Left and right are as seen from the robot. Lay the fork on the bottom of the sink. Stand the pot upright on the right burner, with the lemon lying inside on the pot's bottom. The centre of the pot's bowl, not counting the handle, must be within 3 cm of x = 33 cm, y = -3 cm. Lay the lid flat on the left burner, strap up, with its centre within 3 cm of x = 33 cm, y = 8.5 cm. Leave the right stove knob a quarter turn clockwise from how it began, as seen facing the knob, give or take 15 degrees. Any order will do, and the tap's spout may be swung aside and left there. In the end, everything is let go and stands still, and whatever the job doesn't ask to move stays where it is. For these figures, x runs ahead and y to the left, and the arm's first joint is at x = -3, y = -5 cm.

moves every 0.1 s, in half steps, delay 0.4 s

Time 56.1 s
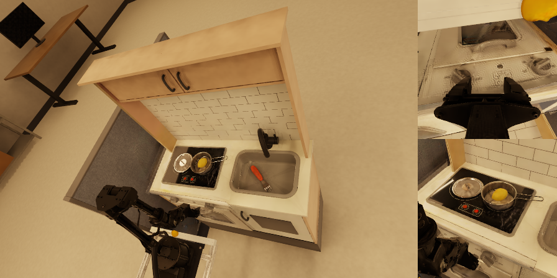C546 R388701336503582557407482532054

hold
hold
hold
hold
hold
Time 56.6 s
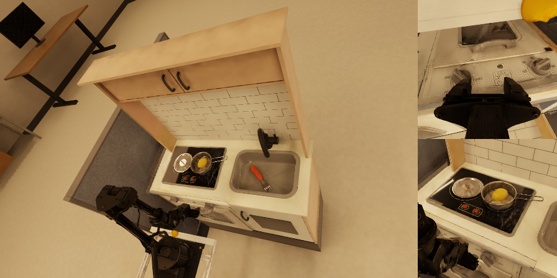C546 R388701336503582557407482532054

hold
hold
hold
hold
hold
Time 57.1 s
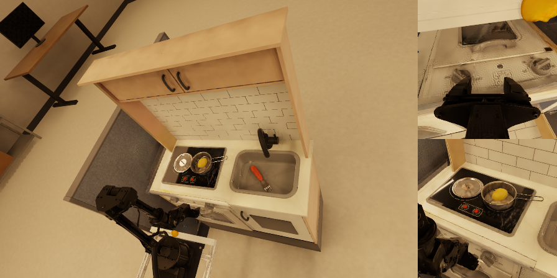C546 R388701336503582557407482532054

done
